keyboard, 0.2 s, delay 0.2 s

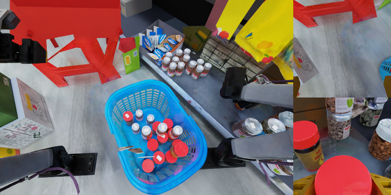R 505 474 276, 92 38 10, 13 -5 -99, 50. L -355 259 275, -2 88 47, 100 1 3, 93. Camera 694, 2 87 49, 100 -2 0

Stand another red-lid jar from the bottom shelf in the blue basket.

R> f1 x42
